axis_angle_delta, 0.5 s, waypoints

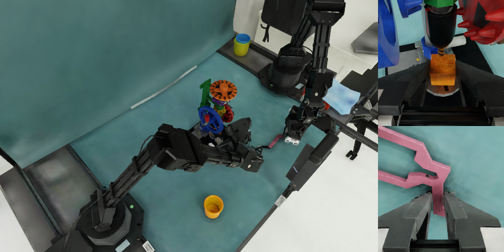R -187 -209 13, 13 6 -99, -46 89 -1, 10. L -17 -1 68, 91 -24 -35, -26 -97 -2, 24. Camera -332 450 824, 43 -42 -80, -69 -72 0

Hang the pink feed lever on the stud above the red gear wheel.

right position: -0.2 0.2 0.3; rotation: 0.68 0.73 -0.03 1.1; gripper: 0.0
left position: 0.0 0.0 0.0; gripper: 0.9
